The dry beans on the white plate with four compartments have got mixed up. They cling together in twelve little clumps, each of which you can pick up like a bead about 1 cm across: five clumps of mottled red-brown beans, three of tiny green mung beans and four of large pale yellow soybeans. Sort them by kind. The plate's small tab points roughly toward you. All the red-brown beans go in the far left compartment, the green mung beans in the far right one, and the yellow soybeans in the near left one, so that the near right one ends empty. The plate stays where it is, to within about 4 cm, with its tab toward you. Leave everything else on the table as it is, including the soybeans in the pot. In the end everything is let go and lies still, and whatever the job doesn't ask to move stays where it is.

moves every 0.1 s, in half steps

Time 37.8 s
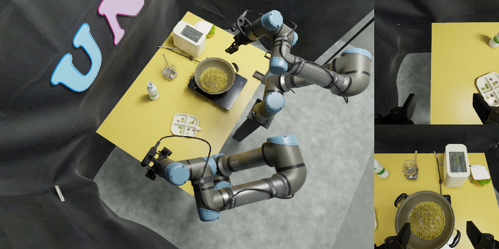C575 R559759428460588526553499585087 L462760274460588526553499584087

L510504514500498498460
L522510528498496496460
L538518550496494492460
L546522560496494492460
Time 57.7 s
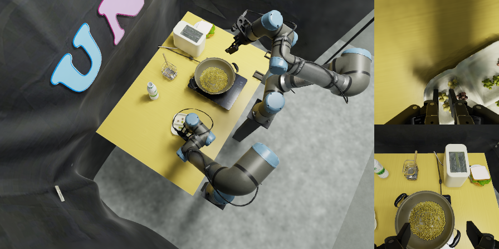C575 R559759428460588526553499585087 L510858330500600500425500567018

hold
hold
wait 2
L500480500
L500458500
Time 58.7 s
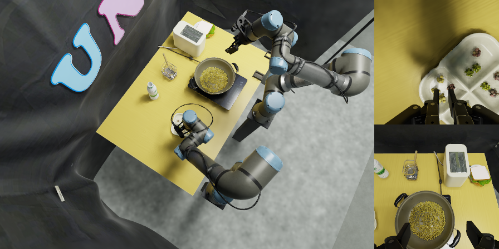C575 R559759428460588526553499585087 L505851332500600500450500587018

L450500526500606500500
L450500524500606500500
L458500520500588500500
L464500516498572500500
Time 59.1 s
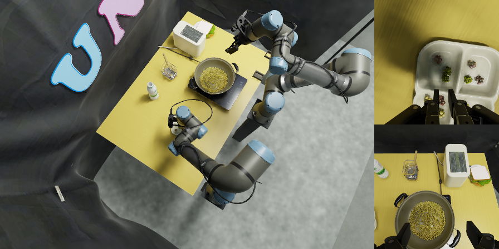C575 R559759428460588526553499585087 L498851336500600500505500600018

L482502510500536500500
L492500504500516500500
hold
hold
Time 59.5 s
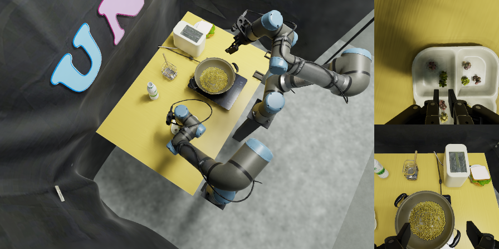C575 R559759428460588526553499585087 L495851337500600500521500598018

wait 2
L494520500
L490540502
L492548498
L496538494
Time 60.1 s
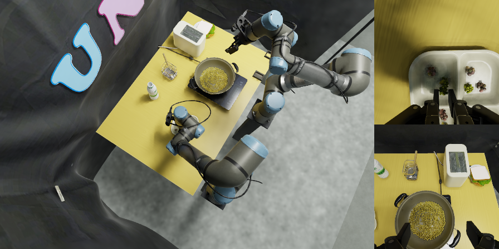C575 R559759428460588526553499585087 L494856337500600500521500598018

L500522492
L500514496
L500508498498500500482
L500506498498500500482
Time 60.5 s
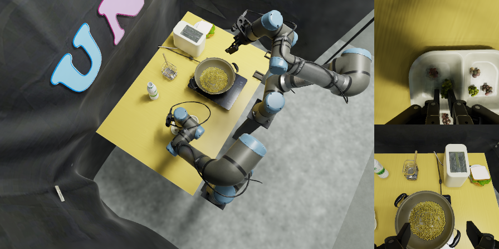C575 R559759428460588526553499585087 L494859336500600500521500598016

L500504498500500500483
L500502500500500500491
L500502500500500500491
L502502500500500500491
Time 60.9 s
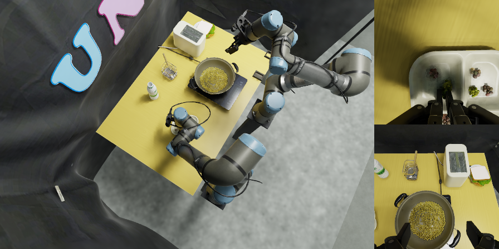C575 R559759428460588526553499585087 L494859336500600500521500598009

hold
hold
hold
hold
L502480498
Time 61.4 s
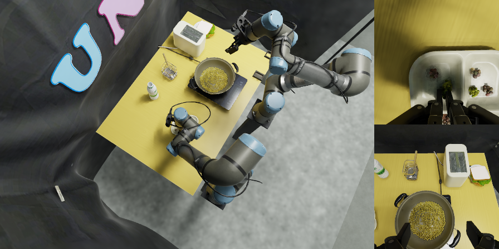C575 R559759428460588526553499585087 L494859336500600500521500598009

L502458498
L496450522500518500491
L490458546500534500491
L484478576500556500491
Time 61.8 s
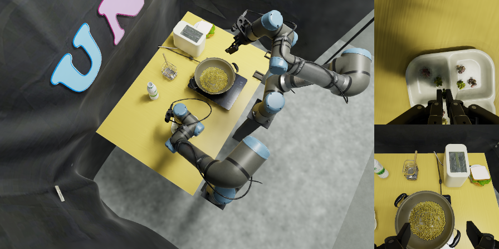C575 R559759428460588526553499585087 L493851341500600500534500594009

L484492586498566500491
L484514584500564500491
L488526570500554500491
L492540538500528500491
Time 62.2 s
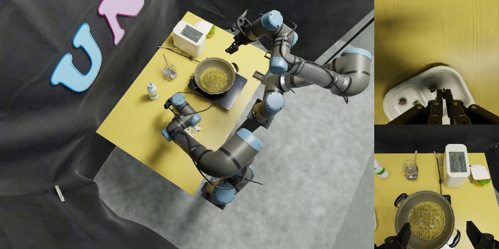C575 R559759428460588526553499585087 L490853354500600500563500578009

L496544518500514500491
L500534500500500500514
L500520500500500500509
L500506500500500500509
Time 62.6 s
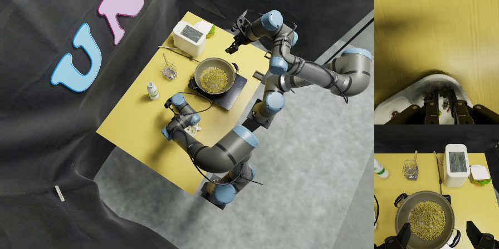C575 R559759428460588526553499585087 L490859356500600500567500574018

hold
hold
hold
hold
L500480500
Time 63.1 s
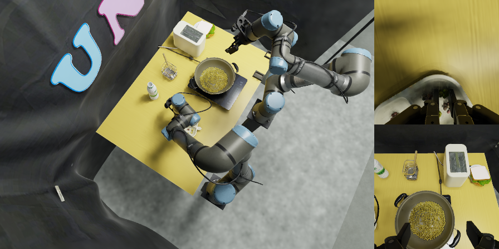C575 R559759428460588526553499585087 L490859356500600500567500574018

L500458500
L510448494500514500500
L520456486500530502500
L530476480500542500500
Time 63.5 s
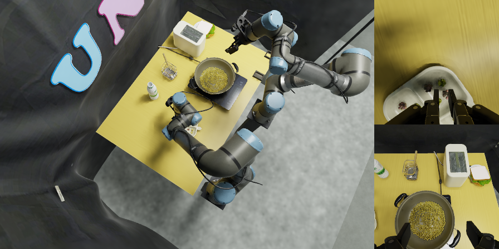C575 R559759428460588526553499585087 L492852354500600500575500566018

L532490478500542500500
L522498486500526500500
L510496494500512502500
L500496502
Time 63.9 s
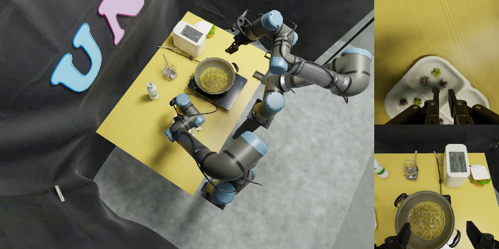C575 R559759428460588526553499585087 L496851352500600499584500554018

hold
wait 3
L494518510
L490538518502498500500
L490546516
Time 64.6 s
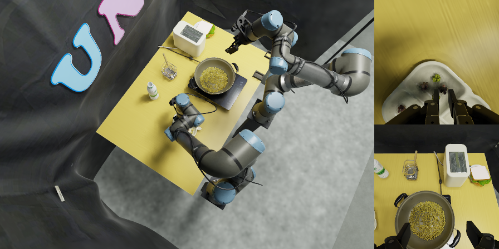C575 R559759428460588526553499585087 L495855354499600500584500554018

L498538506
L500524498
L502516498
L502508498498500498482
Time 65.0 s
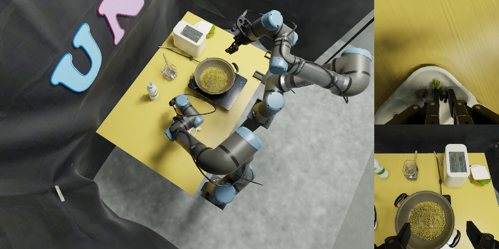C575 R559759428460588526553499585087 L494858354499600500584500555017

L502506498498500498482
L502504498498500498483
L500504500500500500490
L500504500500500500490
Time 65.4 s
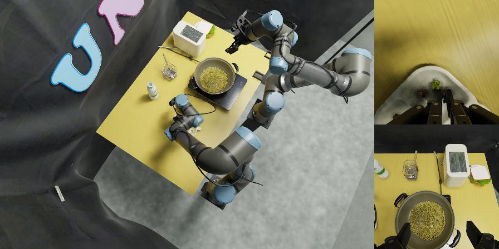C575 R559759428460588526553499585087 L494859354500600500584500555010

L500504500500500500490
L502504498
L502504498
L502504498
L502504498
L502502498
L502502498
L502502498
L502502498
L502504498
L502482498
L502460498
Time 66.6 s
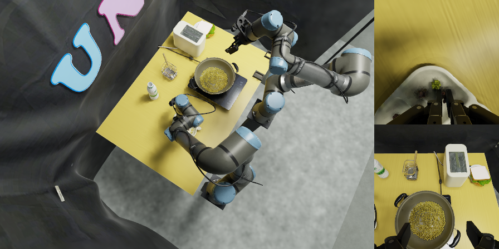C575 R559759428460588526553499585087 L494858354500600500584500555010

L494450474500476500490
L484456454500450500490
L476476420500416500490
L472488406500400500490
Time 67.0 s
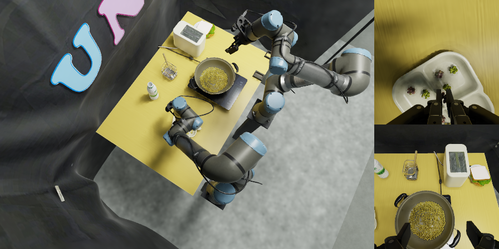C575 R559759428460588526553499585087 L492851347501600499567500574010

L474508408500404502490
L476520426502420502490
L486536460502456502490
L492542484502482500490
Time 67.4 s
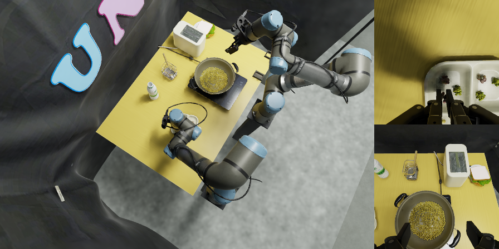C575 R559759428460588526553499585087 L488855333500600500521500598010

L498532502500500500514
L500518500500500500508
L500502500500500500508
hold
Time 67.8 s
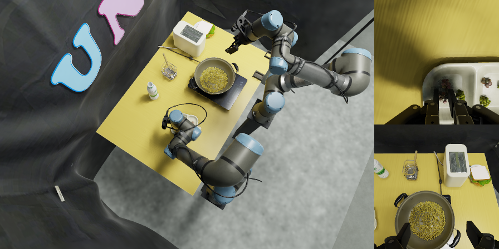C575 R559759428460588526553499585087 L488859333500600500521500598018

hold
hold
hold
L498480500
L500458500
